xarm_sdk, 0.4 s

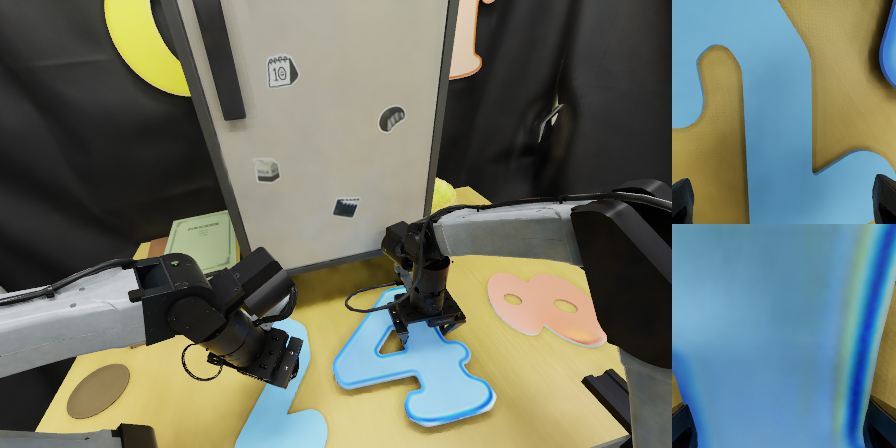R 293 -92 34, -2 -1 -100, 28 -96 1, 81. L 172 172 101, 29 -9 -95, -23 -97 3, 87. Camera -81 0 550, 82 14 -56, 12 -99 -7
right.set_servo_cartesian([292.9, -91.7, 33.6, 179.6, 1.3, 16.2])
right.set_gripper_position(702)
left.set_servo_cartesian([172.2, 171.6, 101.5, 178.5, -17.9, -12.5])
left.set_gripper_position(757)

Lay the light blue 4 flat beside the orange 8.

right.set_servo_cartesian([289.9, -76.7, 30.0, 179.4, 1.1, 19.6])
right.set_gripper_position(350)
left.set_servo_cartesian([172.1, 171.7, 101.3, 178.4, -17.9, -12.5])
left.set_gripper_position(764)
